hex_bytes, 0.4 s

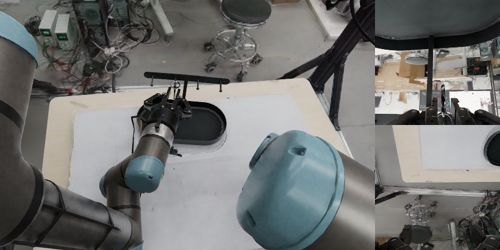R 405 347 569, -9 88 46, -98 0 -18, 87. L 16 607 484, 19 26 95, -98 -1 20, 23. Camera 760, 8 85 53, 100 -9 0

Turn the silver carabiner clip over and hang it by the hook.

80080080080080080000E7F9800831800800800BD6
